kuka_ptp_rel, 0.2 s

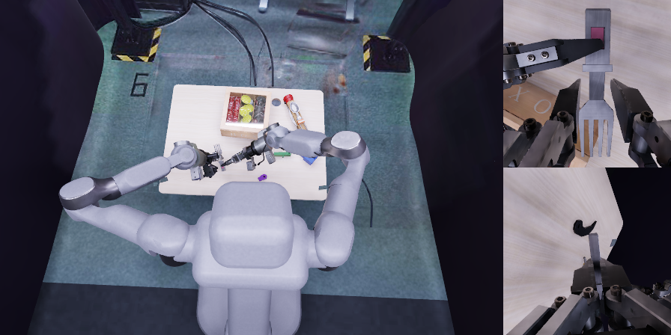R joints 16 69 -93 73 -66 25 37, 380 146 73, -29 82 -50, -54 29 79, 8. L joints -3 -23 62 -118 44 -19 41, 405 161 90, 30 -35 -89, -12 91 -40, 27. Camera -40 0 1374, 30 1 -95, 4 -100 0

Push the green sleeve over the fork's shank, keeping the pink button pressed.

R: PTP_REL {A1 0.88, A2 -1.89, A3 -0.41, A4 1.01, A5 -1.42, A6 0.02, A7 1.29}
R: GRIP(0.0)
L: PTP_REL {A1 -1.71, A2 2.16, A3 -1.16, A4 -1.50, A5 -5.31, A6 -0.87, A7 2.09}
L: GRIP(27.8)
